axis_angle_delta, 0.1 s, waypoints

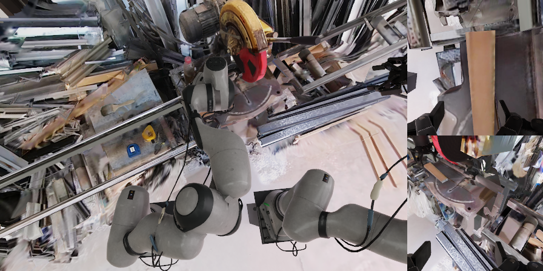R 429 -630 387, 36 61 -71, 86 -50 0, 89. L 476 -43 162, -1 0 -100, 98 19 -1, 76. Camera 25 39 1195, 29 -2 -96, -11 -99 -1

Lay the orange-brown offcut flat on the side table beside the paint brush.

right position: 0.0 0.0 0.0; rotation: 0.52 0.79 0.32 0.4; gripper: 8.9
left position: 1.5 0.2 -0.1; rotation: 0.92 -0.38 0.01 0.9; gripper: 7.6
